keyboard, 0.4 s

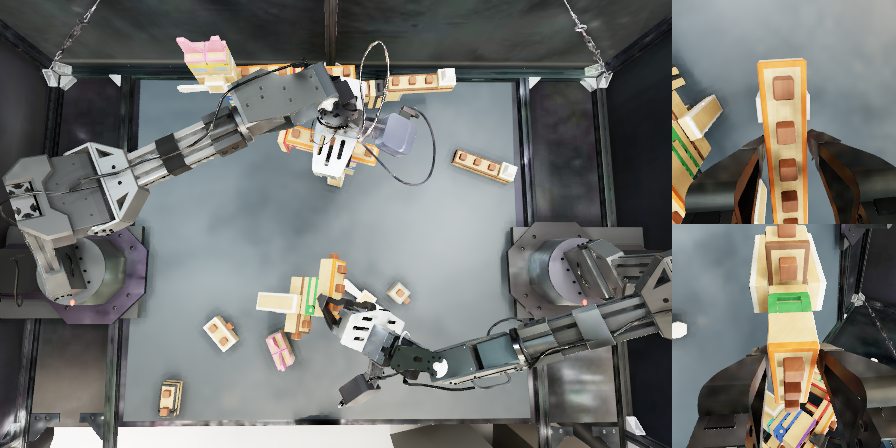R 2 689 -49, -69 64 34, -62 -76 17, 31. L 21 673 211, 18 98 -2, -25 3 -97, 31. Camera 850, 2 99 11, 100 -2 0

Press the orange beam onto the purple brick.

R> x31 L> f7 x31
